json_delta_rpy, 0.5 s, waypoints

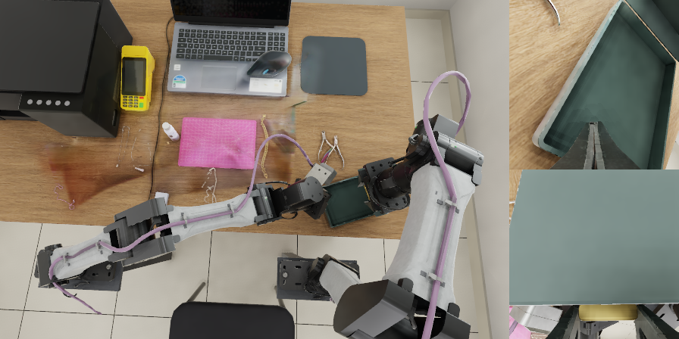R 197 -388 164, -5 13 -99, -95 -32 0, 35. L 208 -333 27, 20 -76 -61, -57 -60 56, 0. Camera 89 -142 808, 23 1 -97, 4 -100 0

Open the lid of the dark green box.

{"right": {"position": {"x": 25.8, "y": -70.7, "z": 32.7}, "rotation": {"roll": -6.7, "pitch": -2.0, "yaw": 1.7}, "grip": 0.36}, "left": {"position": {"x": -1.6, "y": 4.2, "z": -7.6}, "rotation": {"roll": 1.6, "pitch": 0.8, "yaw": -0.4}}}
